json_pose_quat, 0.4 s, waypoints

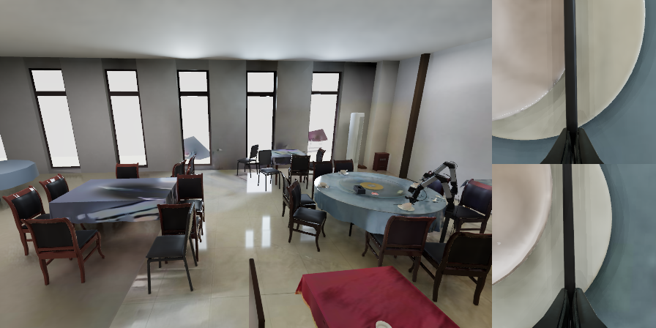R 351 -481 -29, 34 -27 -90, -60 -80 1, 6. L 377 489 -26, 21 21 -95, 69 -72 0, 6. Camera 17 3953 1235, 67 -69 -25, -72 -70 0
{"right": {"position": [0.351, -0.481, -0.029], "rotation": [0.073, 0.925, -0.307, 0.210], "gripper": 0.006}, "left": {"position": [0.377, 0.489, -0.026], "rotation": [0.057, -0.917, -0.370, -0.140], "gripper": 0.006}}

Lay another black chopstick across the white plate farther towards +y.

{"right": {"position": [0.353, -0.479, -0.044], "rotation": [0.073, 0.925, -0.307, 0.211], "gripper": 0.000}, "left": {"position": [0.384, 0.481, -0.036], "rotation": [0.057, -0.918, -0.367, -0.143], "gripper": 0.000}}
